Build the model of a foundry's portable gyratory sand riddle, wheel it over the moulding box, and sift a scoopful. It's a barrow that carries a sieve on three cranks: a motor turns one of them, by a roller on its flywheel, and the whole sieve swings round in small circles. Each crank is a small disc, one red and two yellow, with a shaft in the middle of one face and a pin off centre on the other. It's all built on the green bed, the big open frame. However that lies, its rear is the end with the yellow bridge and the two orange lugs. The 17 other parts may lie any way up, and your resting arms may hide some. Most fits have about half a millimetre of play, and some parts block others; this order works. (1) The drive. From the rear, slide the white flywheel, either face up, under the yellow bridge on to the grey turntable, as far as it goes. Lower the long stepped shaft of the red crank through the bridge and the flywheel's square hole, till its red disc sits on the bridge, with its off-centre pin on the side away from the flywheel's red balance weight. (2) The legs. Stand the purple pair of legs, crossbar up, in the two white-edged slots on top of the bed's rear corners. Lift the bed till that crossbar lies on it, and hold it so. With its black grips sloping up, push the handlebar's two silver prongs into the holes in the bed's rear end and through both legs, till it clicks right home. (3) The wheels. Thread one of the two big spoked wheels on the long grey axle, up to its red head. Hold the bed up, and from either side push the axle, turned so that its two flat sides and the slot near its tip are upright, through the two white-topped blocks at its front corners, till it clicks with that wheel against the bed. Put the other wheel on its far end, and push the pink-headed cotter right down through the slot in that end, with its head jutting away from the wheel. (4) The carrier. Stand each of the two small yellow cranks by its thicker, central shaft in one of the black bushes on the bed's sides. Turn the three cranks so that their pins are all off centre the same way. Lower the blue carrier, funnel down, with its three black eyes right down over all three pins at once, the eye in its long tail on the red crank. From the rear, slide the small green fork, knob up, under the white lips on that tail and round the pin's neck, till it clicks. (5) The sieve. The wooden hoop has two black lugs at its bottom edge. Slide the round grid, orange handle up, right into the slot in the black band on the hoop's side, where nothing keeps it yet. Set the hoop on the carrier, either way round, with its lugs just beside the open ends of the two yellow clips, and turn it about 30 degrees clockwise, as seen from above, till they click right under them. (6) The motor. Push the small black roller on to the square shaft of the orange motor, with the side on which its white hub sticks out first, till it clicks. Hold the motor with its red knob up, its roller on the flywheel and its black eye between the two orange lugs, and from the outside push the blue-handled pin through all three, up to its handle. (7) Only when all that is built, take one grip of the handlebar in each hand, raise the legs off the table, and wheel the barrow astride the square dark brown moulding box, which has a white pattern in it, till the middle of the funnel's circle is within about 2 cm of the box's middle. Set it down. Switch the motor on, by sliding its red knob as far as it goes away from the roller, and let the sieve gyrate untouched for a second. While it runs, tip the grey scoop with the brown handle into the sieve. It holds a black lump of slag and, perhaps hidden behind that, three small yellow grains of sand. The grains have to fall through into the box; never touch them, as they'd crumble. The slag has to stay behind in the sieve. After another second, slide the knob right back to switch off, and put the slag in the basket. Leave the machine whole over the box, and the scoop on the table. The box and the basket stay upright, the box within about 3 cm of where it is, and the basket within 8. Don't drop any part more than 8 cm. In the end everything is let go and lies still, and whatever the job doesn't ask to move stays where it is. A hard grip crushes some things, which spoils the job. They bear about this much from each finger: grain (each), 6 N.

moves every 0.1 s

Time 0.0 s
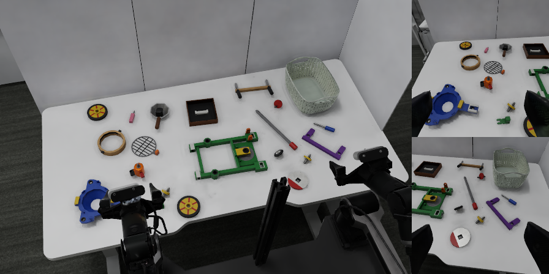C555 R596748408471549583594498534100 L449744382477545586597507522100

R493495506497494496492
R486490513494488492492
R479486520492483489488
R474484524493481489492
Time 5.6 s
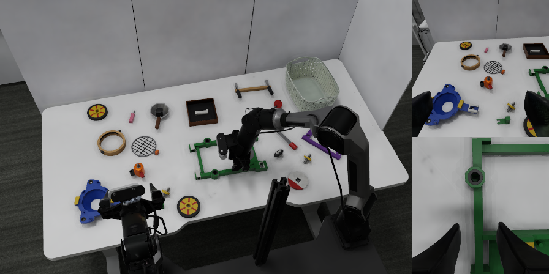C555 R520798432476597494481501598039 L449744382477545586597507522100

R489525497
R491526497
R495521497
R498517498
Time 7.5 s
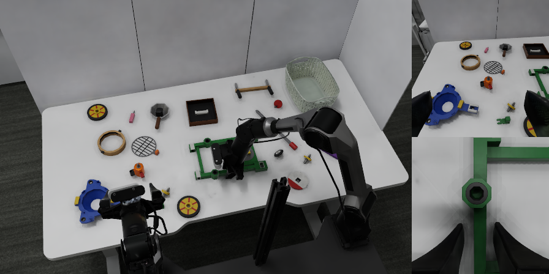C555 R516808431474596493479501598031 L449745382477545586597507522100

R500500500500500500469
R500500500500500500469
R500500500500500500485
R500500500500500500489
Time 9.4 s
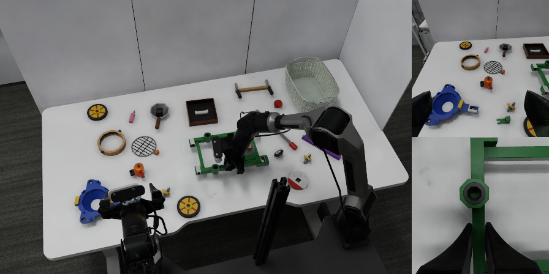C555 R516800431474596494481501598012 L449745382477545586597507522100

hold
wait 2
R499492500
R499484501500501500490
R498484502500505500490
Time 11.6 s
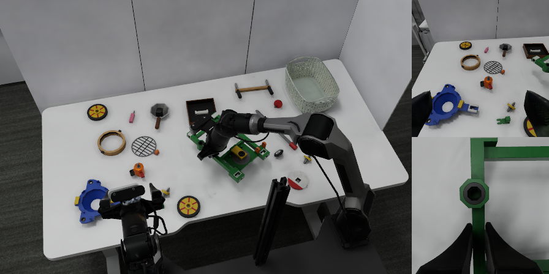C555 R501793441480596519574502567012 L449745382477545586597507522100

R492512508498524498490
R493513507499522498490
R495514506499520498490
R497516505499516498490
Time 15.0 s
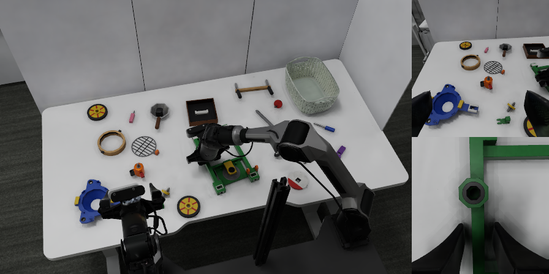C555 R498809444489597524592500539030 L449745382477545586597507522100

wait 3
R500493498
R501487497
R502475494
R504463491
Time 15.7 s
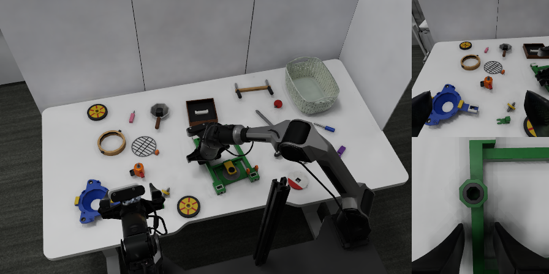C555 R498806444489596525592501538030 L449745382477545586597507522100

R504468492
R503480493
R501490494
R500493494
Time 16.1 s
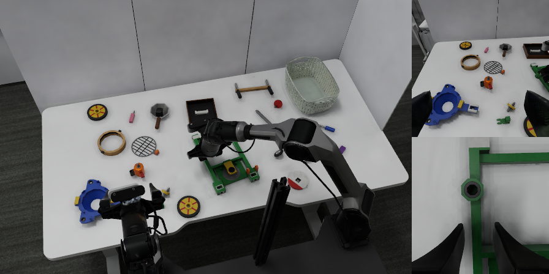C555 R499801443489596525593501538030 L449745382477545586597507522100

R500493495
R500493495
R500494496
R499496497
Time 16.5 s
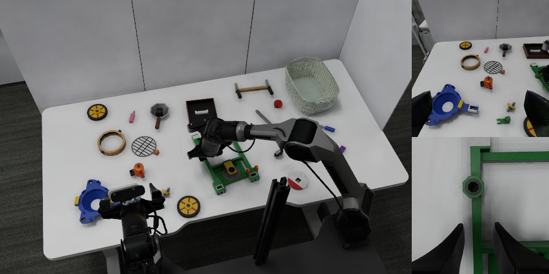C555 R499800442489596525592500539030 L449745382477545586597507522100

R499498498
hold
hold
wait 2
R507487499500502500506
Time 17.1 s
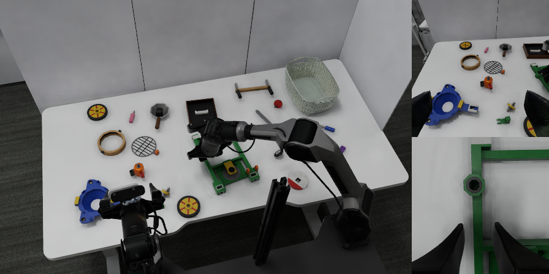C555 R499799442489596524592500538032 L449745382477545586597507522100

R514475497499504500506
R527479494497507500515
R538489491496509499513
R545499490494511498506
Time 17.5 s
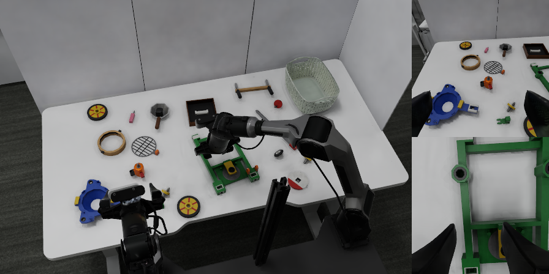C555 R505791439490597523594501535048 L449745382477545586597507522100

R534503495496509499500
R532503496496509500514
R534503495496510501514
R539503493496511501506
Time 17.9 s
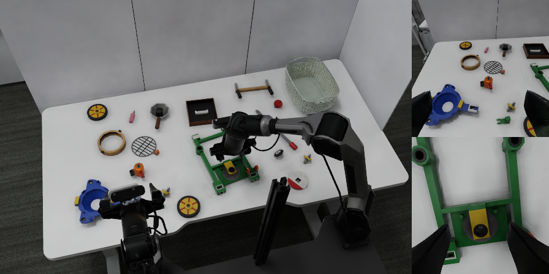C555 R520791436495598518597500524062 L449745382477545586597507522100

R529503496497509501500
R529503496497509501514
R533503494497510501514
R540503492496511501507
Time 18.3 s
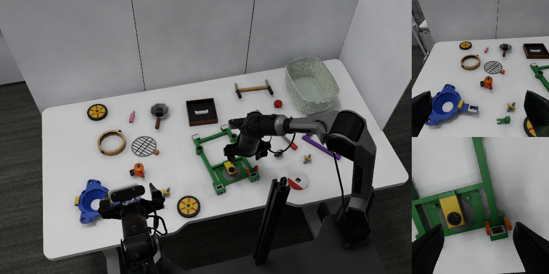C555 R529791434497599516599501516075 L449745382477545586597507522100

R530503495497509501500
R530504495497509501514
R533504494496510501514
R540504492496511500506
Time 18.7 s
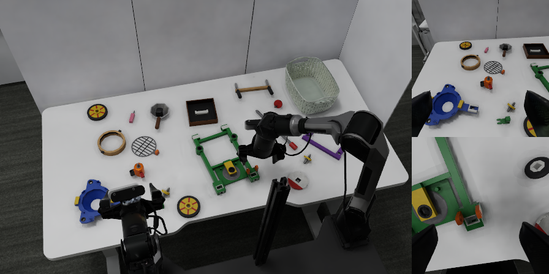C555 R541790431498599512600501507089 L449745382477545586597507522100

R530503495497509500500
R530503495497509500500
R534503494496510500500
R541504491495511500500
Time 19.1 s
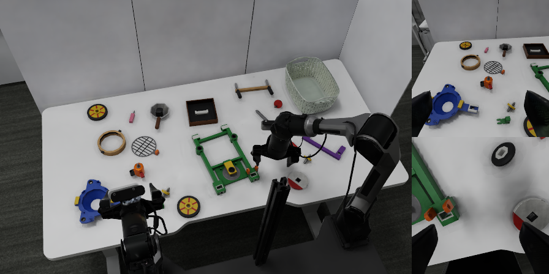C555 R552790429499600508600501497089 L449745382477545586597507522100

R531504493496508500500
R532505492496508500500
R533505492496508499500
R534505492496508499500
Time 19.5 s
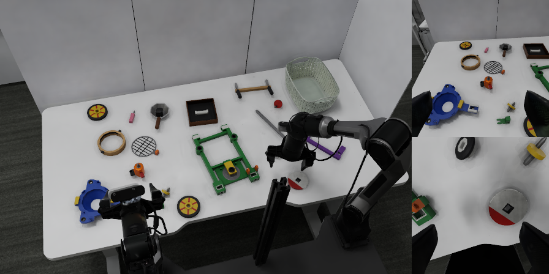C555 R564790426499600504599501486089 L449745382477545586597507522100

R530505493497507499500
R521505494497505499500
R516509495498504499500
R512512496498503499500
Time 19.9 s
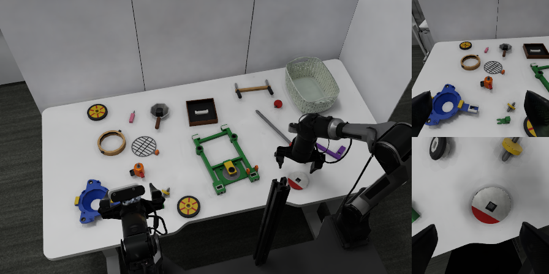C555 R570791425500600502598500481089 L449745382477545586597507522100

R510513497498503500500
R508513498
R506512499
R506512499499502500500
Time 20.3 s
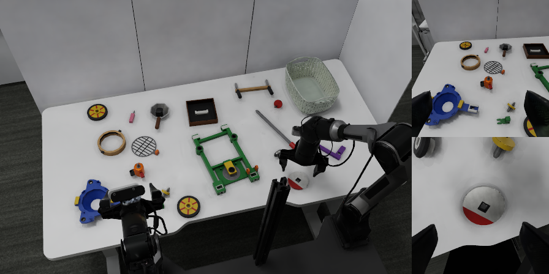C555 R573793424500600501598500479089 L449745382477545586597507522100

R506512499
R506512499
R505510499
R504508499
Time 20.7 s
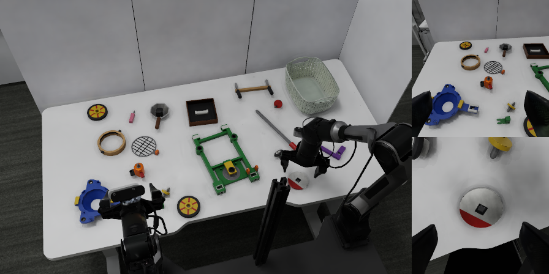C555 R574795424499600501598501478089 L449745382477545586597507522100

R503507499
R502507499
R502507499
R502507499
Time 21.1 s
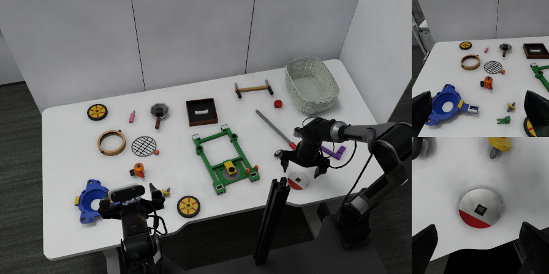C555 R574795424500600501598501478089 L449745382477545586597507522100

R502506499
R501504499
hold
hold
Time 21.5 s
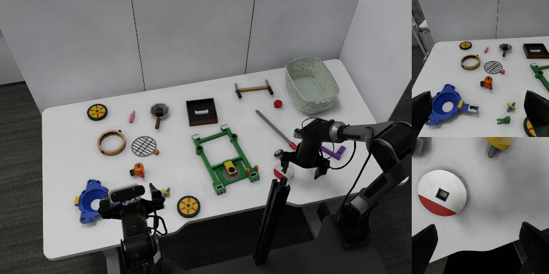C555 R574797424500600500598500478089 L449745382477545586597507522100

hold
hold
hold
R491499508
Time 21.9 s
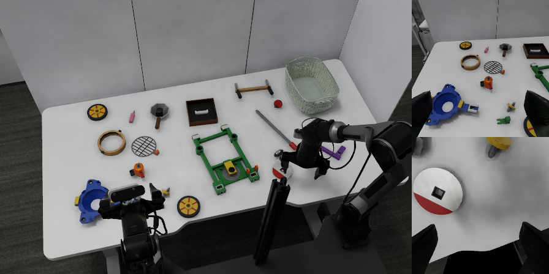C555 R574797424500600500598500478089 L449745382477545586597507522100

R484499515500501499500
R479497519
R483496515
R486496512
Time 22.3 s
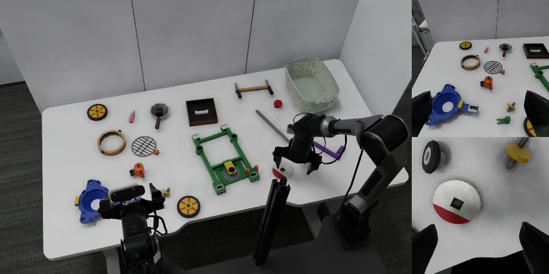C555 R569797429500600500597500476089 L449745382477545586597507522100

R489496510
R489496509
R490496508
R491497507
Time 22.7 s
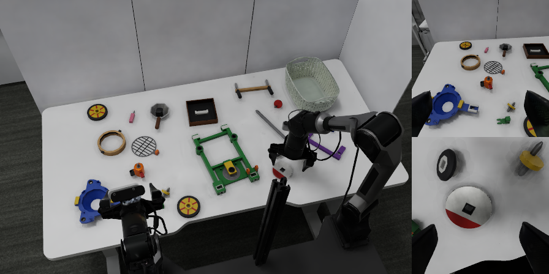C555 R566797432500600500597500476089 L449745382477545586597507522100

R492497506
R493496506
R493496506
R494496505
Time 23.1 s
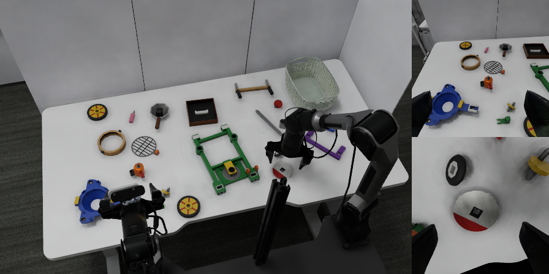C555 R564797434500600500597500476089 L449745382477545586597507522100

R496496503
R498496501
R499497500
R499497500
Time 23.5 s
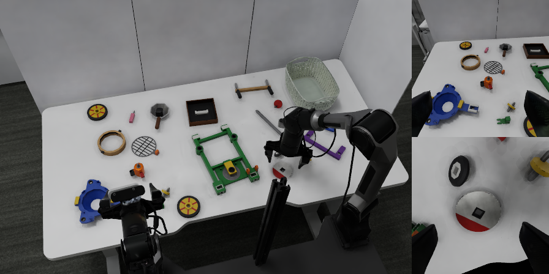C555 R563797434500600500597500476089 L449745382477545586597507522100

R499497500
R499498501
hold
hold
